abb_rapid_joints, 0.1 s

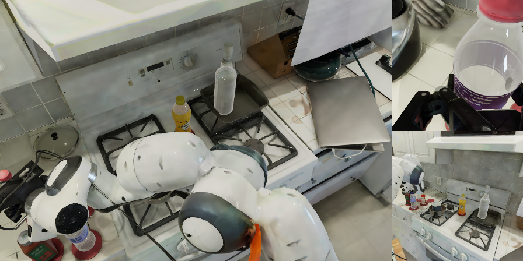R joints 29 43 29 -89 -119 166 -74, 475 691 153, 57 63 -54, 74 -67 1, 64. Camera -4 260 959, 60 -11 -79, -18 -98 0
MoveAbsJ [28.9,42.7,29.0,-88.6,-119.2,165.8,-74.4], vmax, fine, tool0;
g_MoveTo 64.4;

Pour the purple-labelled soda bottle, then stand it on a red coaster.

MoveAbsJ [29.4,43.7,28.7,-86.7,-118.1,167.6,-76.2], vmax, fine, tool0;
g_MoveTo 24.5;
